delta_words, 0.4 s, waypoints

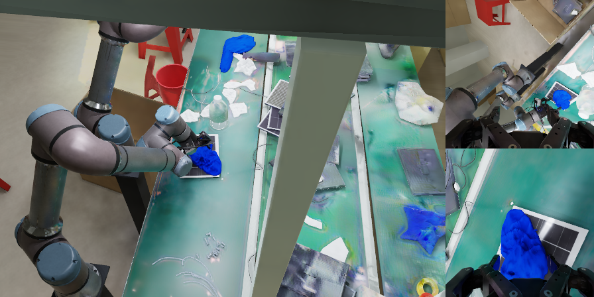R -98 1262 955, 34 93 14, -86 37 -35, 88. L -203 922 1355, -36 53 -77, 75 65 9, 87. Camera 1320, 0 79 61, 100 0 0

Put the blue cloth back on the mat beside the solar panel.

R left 7 down 19 tipaway 0 close 1 L right 0 tipaway 0 open 1
